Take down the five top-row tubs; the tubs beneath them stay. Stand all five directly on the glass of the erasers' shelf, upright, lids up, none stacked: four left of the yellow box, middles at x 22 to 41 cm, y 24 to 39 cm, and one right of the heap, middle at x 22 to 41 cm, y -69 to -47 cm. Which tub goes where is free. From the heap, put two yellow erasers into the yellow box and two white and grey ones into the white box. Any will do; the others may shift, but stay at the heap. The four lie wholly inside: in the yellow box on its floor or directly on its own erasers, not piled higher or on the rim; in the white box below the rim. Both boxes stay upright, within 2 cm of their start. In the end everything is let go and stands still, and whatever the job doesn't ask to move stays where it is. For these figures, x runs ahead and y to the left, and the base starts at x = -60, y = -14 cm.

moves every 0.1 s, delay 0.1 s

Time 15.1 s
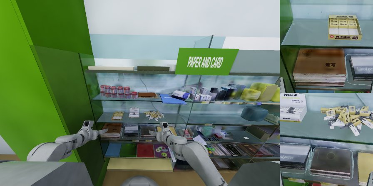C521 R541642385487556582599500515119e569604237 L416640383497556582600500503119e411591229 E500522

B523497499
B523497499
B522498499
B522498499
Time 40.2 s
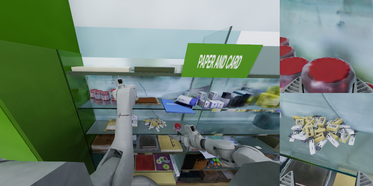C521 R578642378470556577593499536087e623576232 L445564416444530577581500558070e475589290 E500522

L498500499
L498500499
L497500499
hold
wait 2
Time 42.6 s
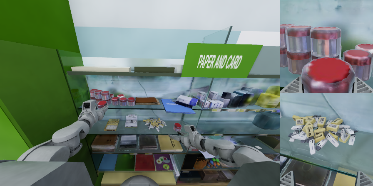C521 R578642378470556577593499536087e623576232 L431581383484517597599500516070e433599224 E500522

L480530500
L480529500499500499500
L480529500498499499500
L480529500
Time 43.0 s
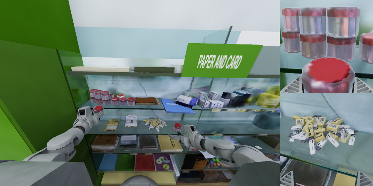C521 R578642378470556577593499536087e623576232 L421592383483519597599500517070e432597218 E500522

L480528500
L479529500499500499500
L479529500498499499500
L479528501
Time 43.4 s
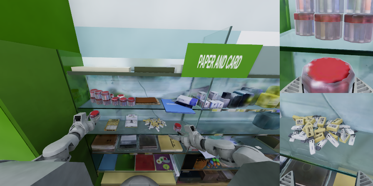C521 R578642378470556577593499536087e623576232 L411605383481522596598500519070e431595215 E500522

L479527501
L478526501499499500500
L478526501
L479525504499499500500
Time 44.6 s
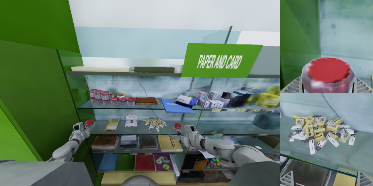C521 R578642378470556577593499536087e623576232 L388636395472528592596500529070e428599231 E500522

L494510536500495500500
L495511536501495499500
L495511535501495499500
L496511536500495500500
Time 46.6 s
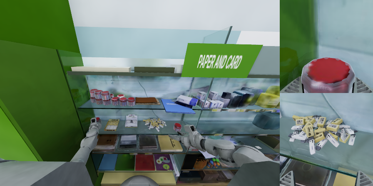C521 R578642378470556577593499536087e623576232 L381660432457531585589500545070e429593282 E500522

L500499503501500501514
L500498502500500501509
L500498501500501500505
hold
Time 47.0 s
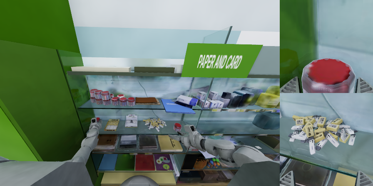C521 R578642378470556577593499536087e623576232 L381659433457530585589500545080e429592284 E500522

hold
hold
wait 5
L504494492
L508489485500501500500
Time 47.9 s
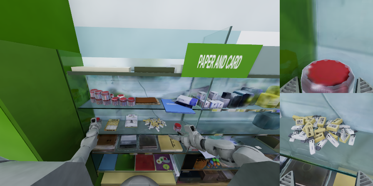C521 R578642378470556577593499536087e623576232 L381658433458530586590500544080e429593282 E500522

L512488476500503500500
L512488471499503500500
L513487469499503500508
L513486469500503500508
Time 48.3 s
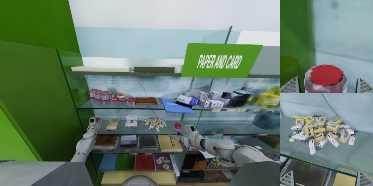C521 R578642378470556577593499536087e623576232 L385651425461530587591500541081e430599268 E500522

L513487469500504500506
L513487469500504500500
L513487469500504500500
L512486469500503500500
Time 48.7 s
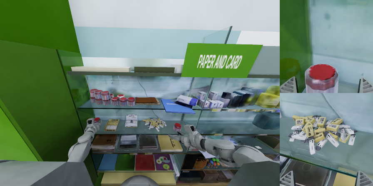C521 R578642378470556577593499536087e623576232 L392643413467529590594500535087e431602251 E500522

L512486469500503500500
L512486470501504500500
L512486470501504500500
L512485470500503500500
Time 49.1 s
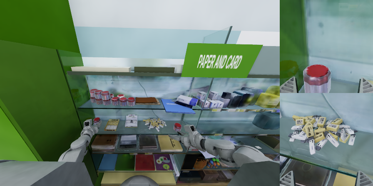C521 R578642378470556577593499536087e623576232 L397637403471527592595500530087e432602239 E500522

L515478471500503501500
L518473472500504501500
L521463478501504500500
L523456484
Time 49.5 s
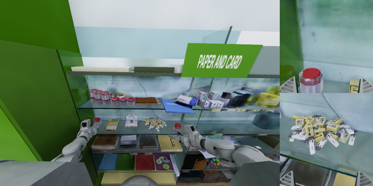C521 R578642378470556577593499536087e623576232 L405627393476527593597500525087e432600228 E500522

L524451492500502500500
L525450496500502500500
L524448499501502500500
L525446500502502500500
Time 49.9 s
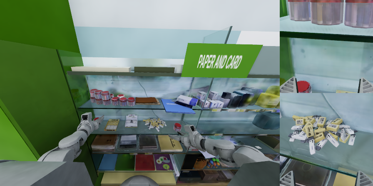C521 R578642378470556577593499536087e623576232 L416606390480527594598500521087e432600227 E500522

L523445502501502500500
L521445504501503500500
L518442511501504501500
L513441516501504501500
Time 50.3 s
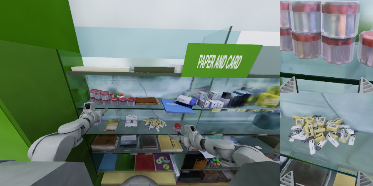C521 R578642378470556577593499536087e623576232 L425589391484527595599499517087e432601237 E500522

L507442521501503500500
L504445523501504500500
L497465515e453475533
L492481507e466481517
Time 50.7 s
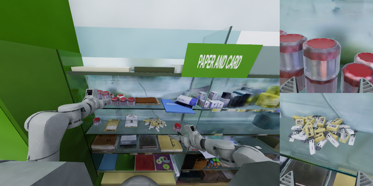C521 R578642378470556577593499536087e623576232 L431571398491526596599498510087e425599257 E500522

L490489504e482489509
L493495502
L496498501
L496499500
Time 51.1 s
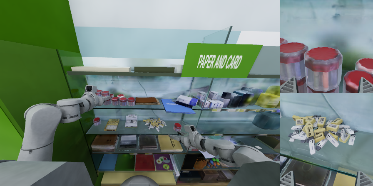C521 R578642378470556577593499536087e623576232 L429568399490527596600500510087e418595260 E500522

L496499500
L497499500
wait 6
L499500505499496500500
L499501510499493500500
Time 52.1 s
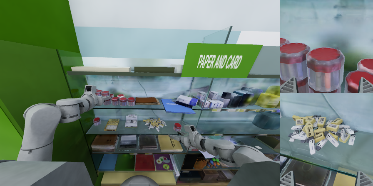C521 R578642378470556577593499536087e623576232 L428568399487527595599500513087e419595262 E500522

L500500516499491500500
L499500519499489499500
L499498521499489499500
L499498522499490499500
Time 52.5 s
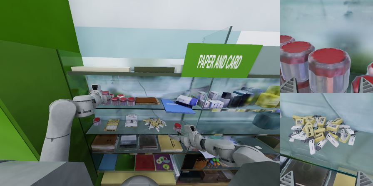C521 R578642378470556577593499536087e623576232 L427569406474530592596501527087e425595272 E500522

L498498520500493499500
L497498518500496499500
L496499515
L497499513
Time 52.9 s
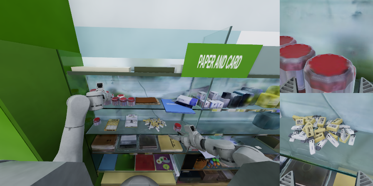C521 R578642378470556577593499536087e623576232 L426570412469531590594500533087e429594280 E500522

L498498508501500500495
L499498503501500501495e503501500
L500499500500500501492e505502500
L504501499500501500492
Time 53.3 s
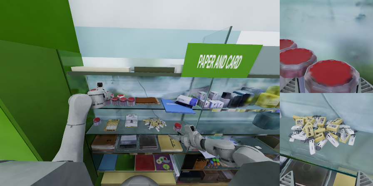C521 R578642378470556577593499536087e623576232 L425569415468530590594500534081e428593281 E500522

L502500500500501500492
L501499500500500500492
L501499500500500500492
L500500500500500500492
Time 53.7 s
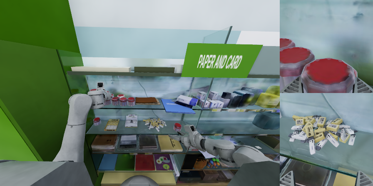C521 R578642378470556577593499536087e623576232 L425569415468530590594500533071e429593281 E500522

L500500500500500500495
L500500500500500500495
L499495500500500500506
L500491500
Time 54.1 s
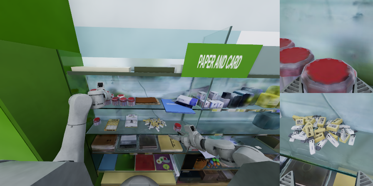C521 R578642378470556577593499536087e623576232 L426569415468530590594500533071e429593282 E500522

L500485500
L501483500
L498488500
L496495501
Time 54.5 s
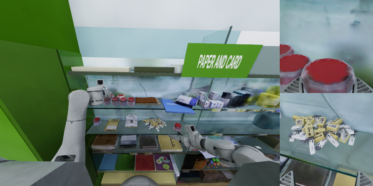C521 R578642378470556577593499536087e623576232 L426564415469530590594500533071e429591285 E500522

hold
hold
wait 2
L500500490502502500500
L500500479503504501500
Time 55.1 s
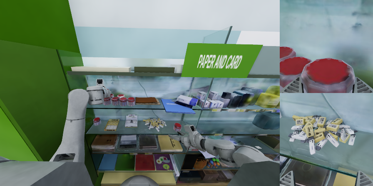C521 R578642378470556577593499536087e623576232 L426564415469530590595500533071e427591284 E500522

L499503469504505501500
L499504465504506501500
L500506463504506502500e476507442
L501506463504507502500
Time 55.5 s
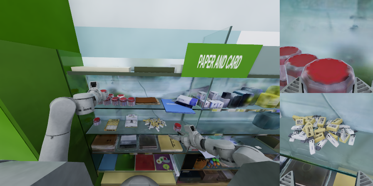C521 R578642378470556577593499536087e623576232 L426563402476523594597499525071e419594265 E500522

L499509462503506502500
L497512462503506502500
L496520467502505501500e477480420
L495528471501504501500e484476424
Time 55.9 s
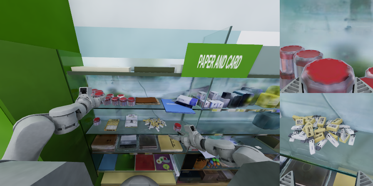C521 R578642378470556577593499536087e623576232 L425564390483517597598499517071e412592242 E500522

L492535480
L490539487
L488540493497500499500
L489539497497499499500
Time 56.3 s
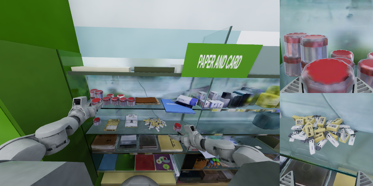C521 R578642378470556577593499536087e623576232 L421575383486516598599500515071e409585221 E500522

L488537499
L488537499498499500500
L487538499498498500500
L488536499498498499500
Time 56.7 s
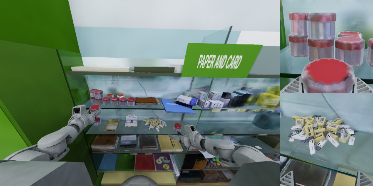C521 R578642378470556577593499536087e623576232 L416590383484518597599500516071e410584216 E500522

L488536499
L488535499498499500500
L487536499498498500500
L488535500498498500500
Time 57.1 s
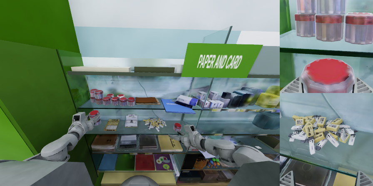C521 R578642378470556577593499536087e623576232 L411603383482521596598500518071e411584215 E500522

L488535500
L488534500498499499500
L488533503498498499500
L489533507499498500500
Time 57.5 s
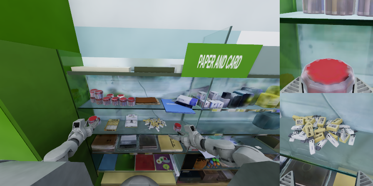C521 R578642378470556577593499536087e623576232 L406618383481524595598500520071e412585216 E500522

L491530513499497500500
L492529517499496500500
L494523523499495500500
L495521527499494500500
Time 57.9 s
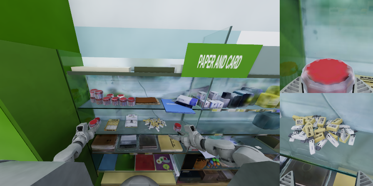C521 R578642378470556577593499536087e623576232 L403631388477526594597500524071e415590223 E500522

L497517531500494499500e516519535
L499517532500494499500
L500515533499494499500
L499514534499494500500
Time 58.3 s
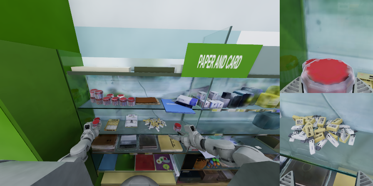C521 R578642378470556577593499536087e623576232 L401639399469528591595500532071e419596236 E500522

L499515533500494500500
L500515533500494499500
L500515533500494499500
L501514533500495500500
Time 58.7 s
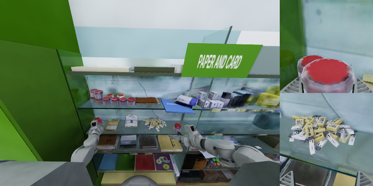C521 R578642378470556577593499536087e623576232 L400648413461530587591500541071e425599252 E500522

L502507522500497500500
L501506517
L500510516501499500500
L502511515
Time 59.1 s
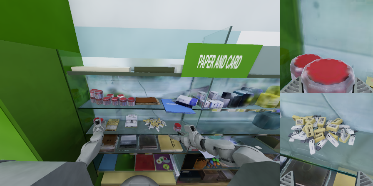C521 R578642378470556577593499536087e623576232 L399653420458530586590500544071e428599263 E500522

L503507513
L503506511
L503506509
L503504507
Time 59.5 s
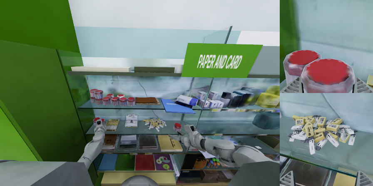C521 R578642378470556577593499536087e623576232 L399656423458530585590500544071e429598268 E500522

L503504506
L503502505
L504503504
L504504504
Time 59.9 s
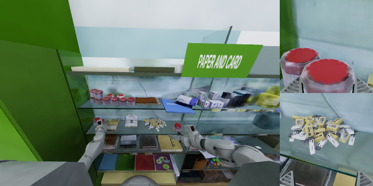C521 R578642378470556577593499536087e623576232 L398658425458530585590500544071e429597272 E500522

L504504503
L503501502500500500514
L504500502500500500508
L503500501
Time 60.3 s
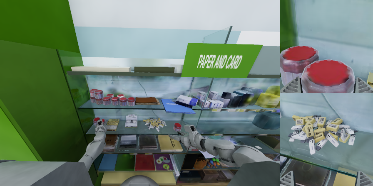C521 R578642378470556577593499536087e623576232 L399659426458530585589499545080e430597273 E500522

L503500500
L503500500
L503500500
L502501500
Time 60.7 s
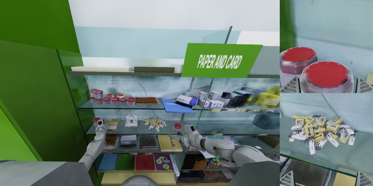C521 R578642378470556577593499536087e623576232 L399659426458530585589499545080e430597273 E500522

hold
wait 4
L504495491500501500500
L507489484500502500500
L508485475500503500500
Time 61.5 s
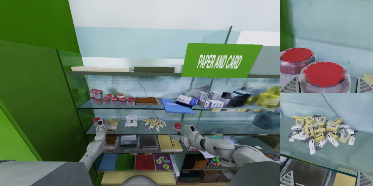C521 R578642378470556577593499536087e623576232 L401657425459530586590500543080e430598270 E500522

L508484471499503500500
L506482468500504500508
L504480467500504500508
L501474461500506501506
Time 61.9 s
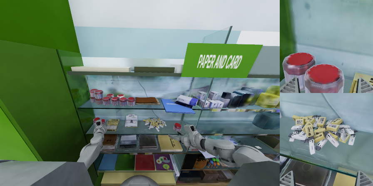C521 R578642378470556577593499536087e623576232 L405649415463529588592500539084e427600255 E500522

L500468456501508501500
L500464454501508501500
L501463455501508501500
L503456466501508500500
